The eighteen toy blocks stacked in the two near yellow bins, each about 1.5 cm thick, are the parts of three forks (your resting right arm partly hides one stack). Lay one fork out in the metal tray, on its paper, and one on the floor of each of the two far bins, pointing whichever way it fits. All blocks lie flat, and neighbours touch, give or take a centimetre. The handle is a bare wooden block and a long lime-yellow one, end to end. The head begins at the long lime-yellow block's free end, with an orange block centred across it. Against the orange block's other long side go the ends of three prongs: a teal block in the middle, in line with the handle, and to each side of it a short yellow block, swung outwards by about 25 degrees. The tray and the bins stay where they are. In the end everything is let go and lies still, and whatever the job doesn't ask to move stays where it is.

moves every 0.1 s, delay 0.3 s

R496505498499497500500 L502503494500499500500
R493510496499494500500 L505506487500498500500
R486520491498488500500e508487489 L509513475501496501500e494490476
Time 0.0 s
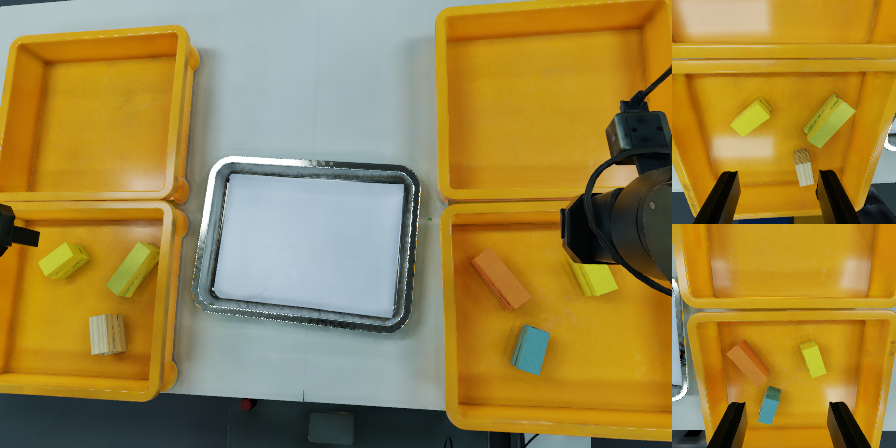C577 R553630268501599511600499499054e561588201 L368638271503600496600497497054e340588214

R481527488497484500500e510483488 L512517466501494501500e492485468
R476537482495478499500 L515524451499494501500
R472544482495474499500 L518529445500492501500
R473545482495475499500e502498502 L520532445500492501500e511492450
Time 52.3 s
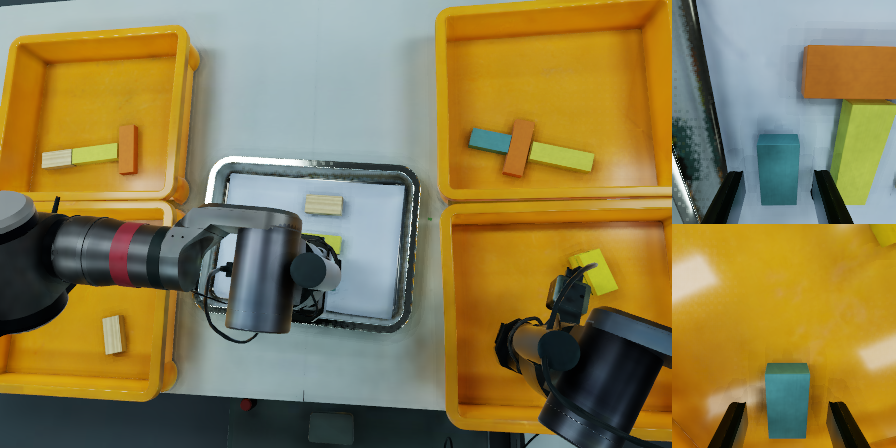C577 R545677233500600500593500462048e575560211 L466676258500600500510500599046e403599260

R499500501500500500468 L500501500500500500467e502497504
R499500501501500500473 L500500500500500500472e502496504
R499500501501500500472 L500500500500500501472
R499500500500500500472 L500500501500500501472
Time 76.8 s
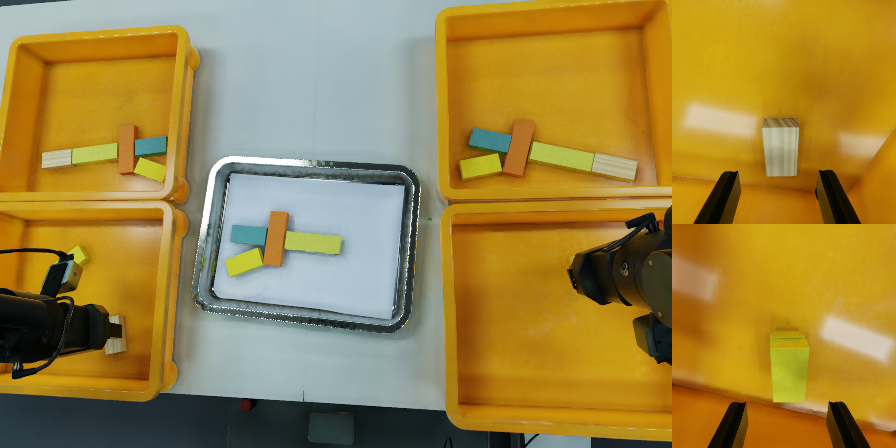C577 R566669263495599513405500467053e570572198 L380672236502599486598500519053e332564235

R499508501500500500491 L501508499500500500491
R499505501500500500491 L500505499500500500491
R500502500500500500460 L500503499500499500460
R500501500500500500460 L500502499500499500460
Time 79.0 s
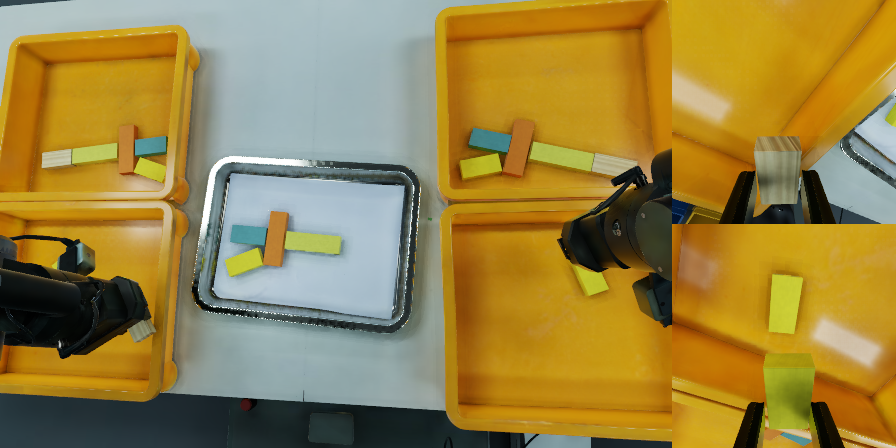C577 R558655277494599512411500454028e572570210 L409657246507599488582501557029e343578245

R476498550501491500490 L567499525501481500490
R476500550501491500490 L567499525501481500490
R476504549500491500490 L566501525501481499490
R476506548500491500490 L566503525500481499490
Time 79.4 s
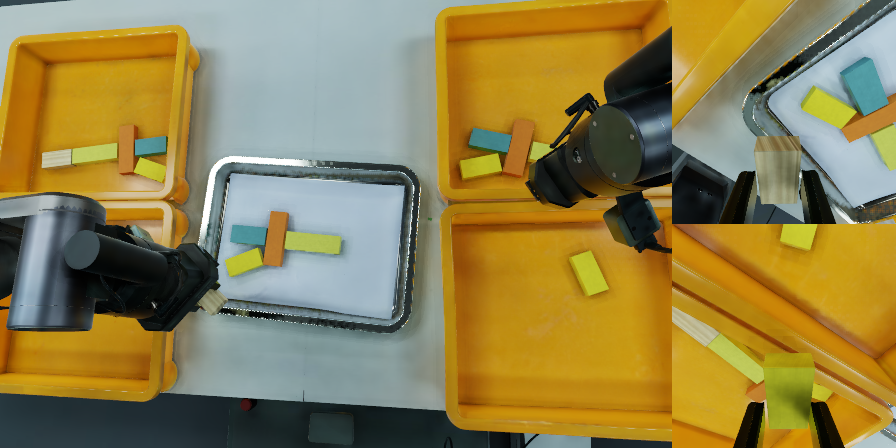C577 R549654296492599511418500442028e566577227 L436656255510599491562501579029e366595252

R478513544501492500490 L565507524500481500490
R480518540501493500490 L565509524500481500490
R485524529500494500490 L556515520500482500490e554492507
R489525522500494500490 L548520518501484500490e547489504
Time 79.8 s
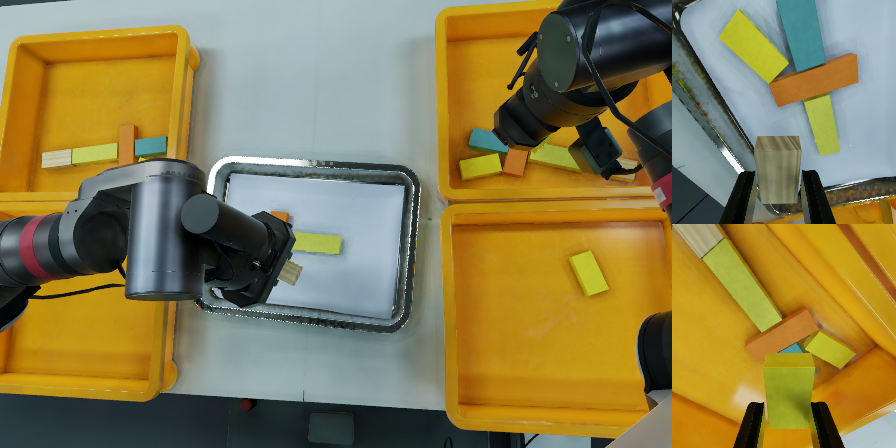C577 R540658315490599510427500432028e555582245 L463658265513599495537500593029e391600257

R495524511500496500490 L529524512501489501490
R497519506500497500490 L517525506500492500490
R501510502 L505516503500495500490
R500502501 L501505500
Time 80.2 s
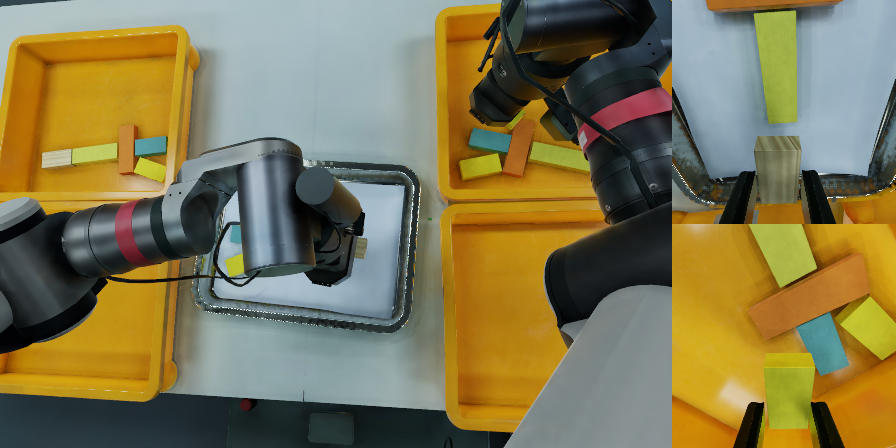C577 R535668324489599509433500426028e543585256 L483666271514599498515500599029e409599258

R501498502 Le499497504
R501499501
hold
hold
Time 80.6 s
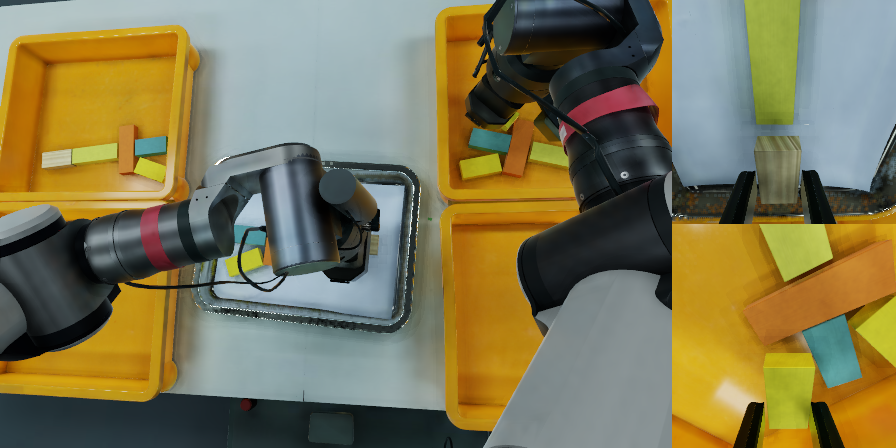C577 R535671324489599509434499424028e540585258 L484670271514599498510501599029e413599256

hold
hold
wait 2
R499503505 L501504499
R497507509 L503507498
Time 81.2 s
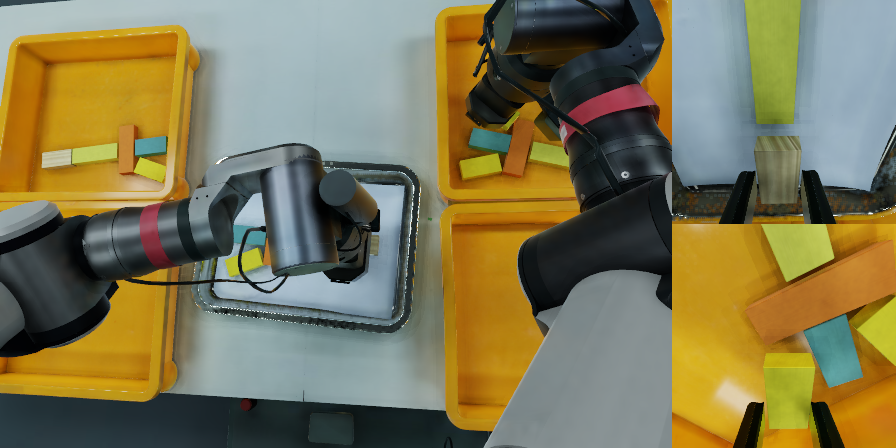C577 R535671324489599509434500425029e539585259 L484670272514599499511500599029e413599257

R495510507 L502510498
R497512502 L501512498
R500510498 L498511499e500495506
R499507497 L498508498e499494508
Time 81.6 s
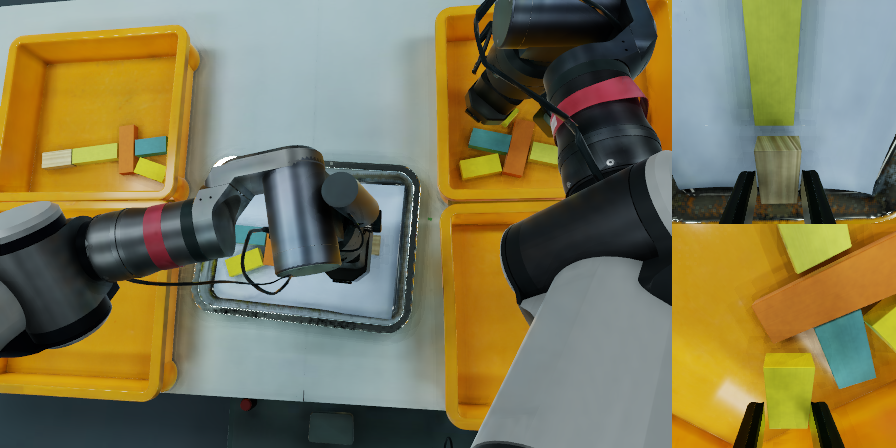C577 R535674327489599509434500425029e535585261 L485673272514599499511500599029e414598257

R499505497 L496504503
R500504495 L496503501
R500503495500500500514 L498502500500500500514
R501501497500501500508 L499502500500500500506
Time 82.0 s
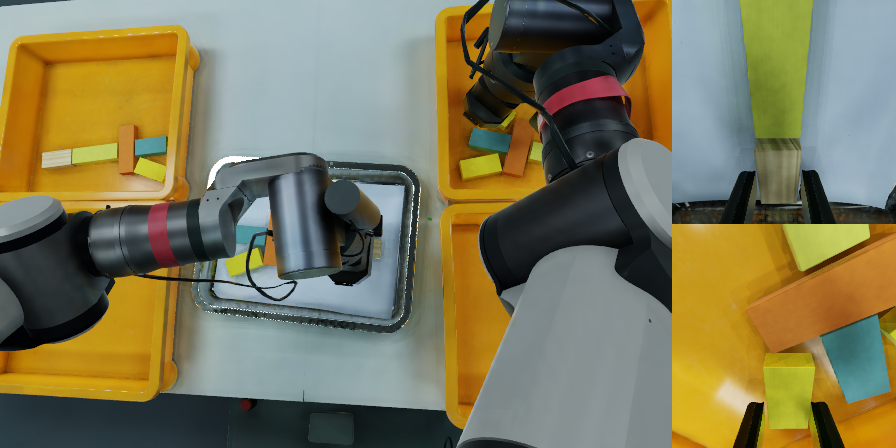C577 R535676326490599509434500425029e533585262 L484675271514599499511500599029e414597258

R500501498499500500506 Le500495505
Le500495505
L499500502
hold
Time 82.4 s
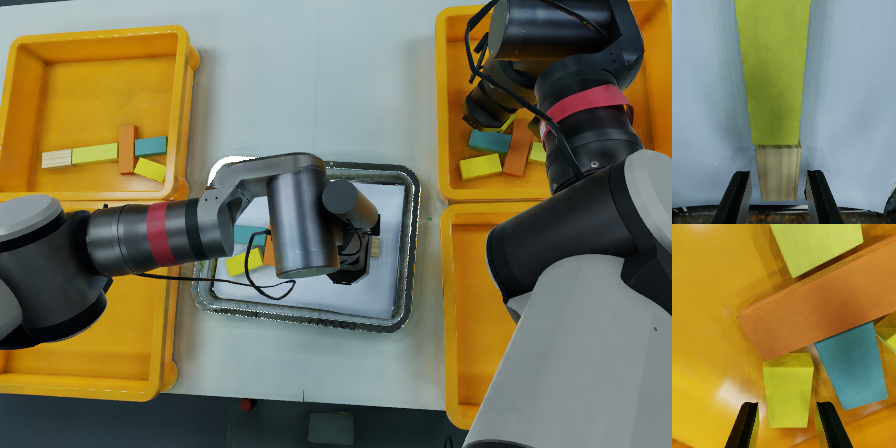C577 R535677325490599509434500425037e534586261 L484676271515599498511500599035e413597258

hold
hold
R500497500 L500495499
R500494500 L500489500
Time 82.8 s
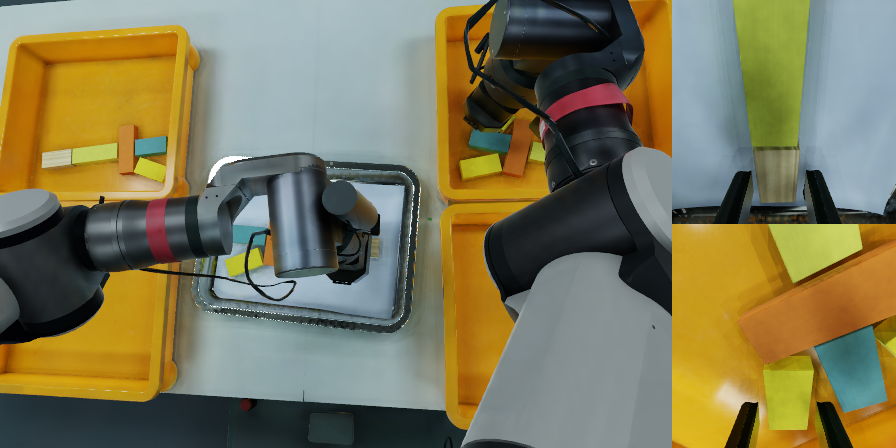C577 R535677325490599509434500425037e534585261 L484676272514599499511500599035e413596260

R502488500 L495479500500498500500
R502484498500501499500 L490471501500496500500
R505478495500503499518 L472471501500494500519
R507475490499504499518 L455474500500492500519e450496511
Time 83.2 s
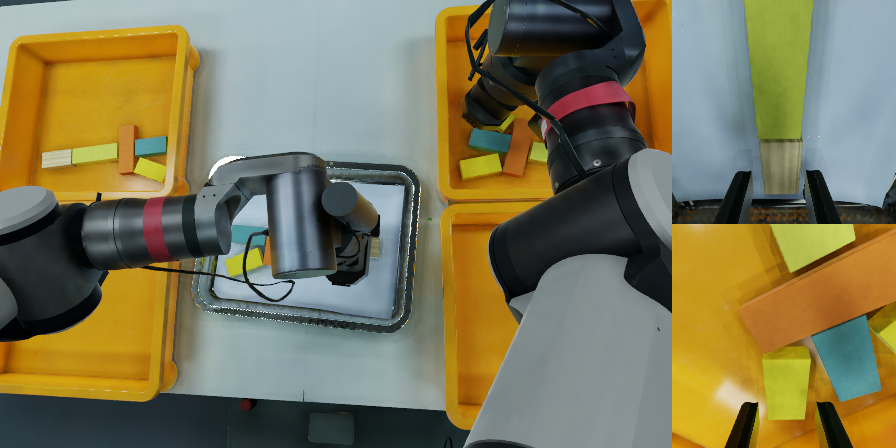C577 R534673325489599509434500425037e538585259 L483670271514599499509500600035e408595262

R513476481499506498511 L439483499500491500511e437499503
R516479473499506498500 L434487498500491500500
R521485464498507498500 L430492497500489500500
R523488460498508498500 L431493497500489500500
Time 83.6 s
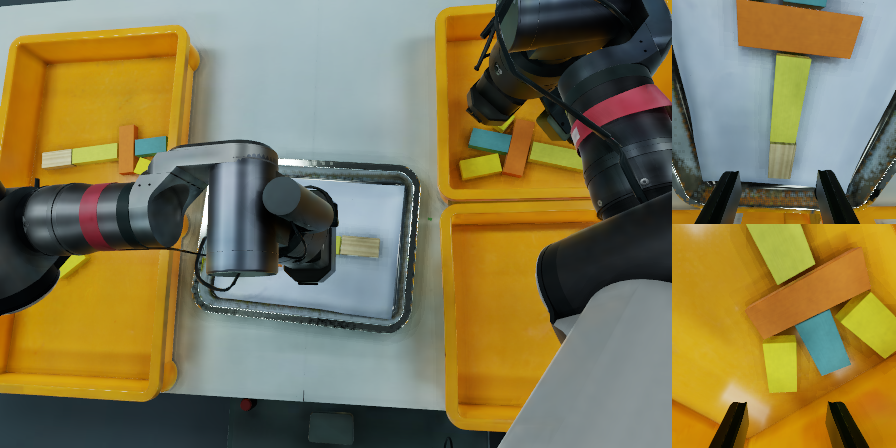C577 R536664322491599509429500430053e546584253 L467661271514599500499500600053e393594263

R524493457498508498500 L431496496500489500500
R524495457498508498500 L431497496500489500500e438489465
R523497457498508499500e520496460 L430499496499489500500e441484460
R523498457498508499500e517495460 L430500496499489500500
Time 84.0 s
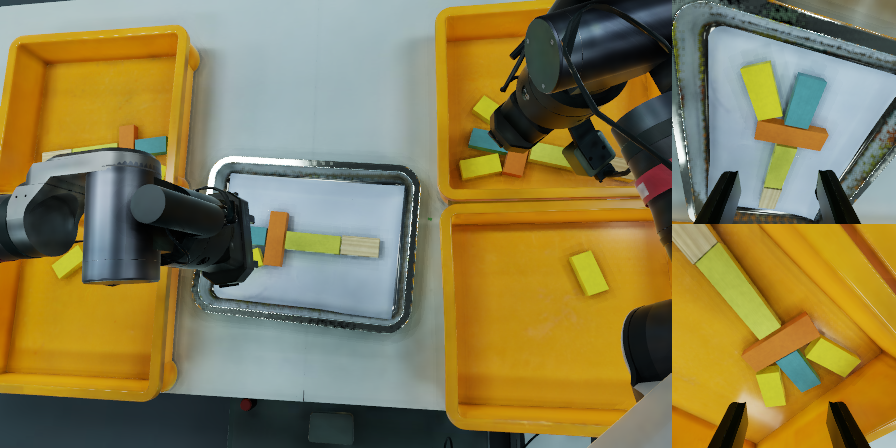C577 R545659304495600507421500439053e560582237 L435658271514599503481499598053e363590256

R524500456498509498500 L430500496500489500500
R524500457498508498500 L431501496500490500500
R523502457498508499500 L430503495499490501500
R523504457498509499500 L429504496499489501500e472457467
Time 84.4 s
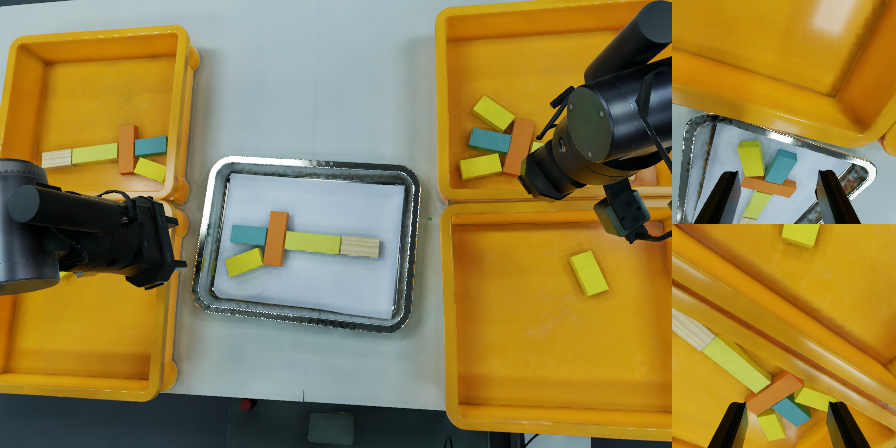C577 R553658289497600505415500448053e566579224 L410657271514599505468500595053e344580244

R522508460498508498500 L428507496500488501500e479459470
R520512463498507498500 L429509495500488501500
R516516472498506499500e497505478 L437513495499490501500
R512519479498506500500e494511484 L445516497499491501500
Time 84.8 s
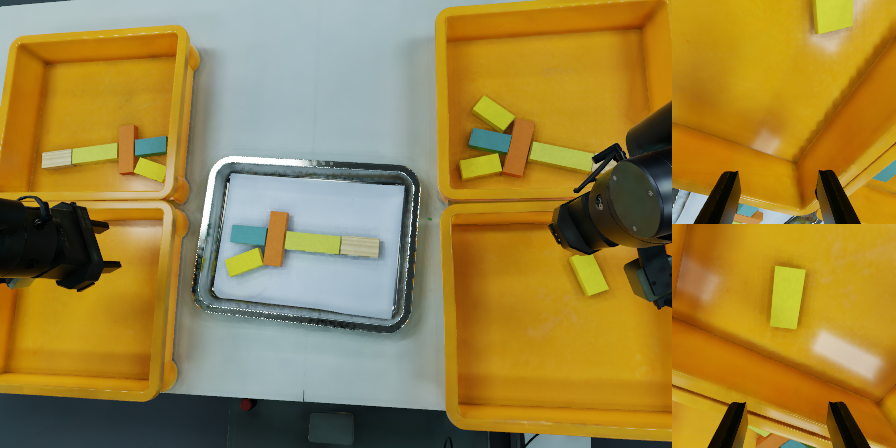C577 R561660272499600503409500458053e570575210 L382659270514599507454500589053e331563232

R506519488499505500500 L464519498500493501500
R504518493499504499500 L477522497500495501500
R502510498 L493514498
R501503501 L498504499
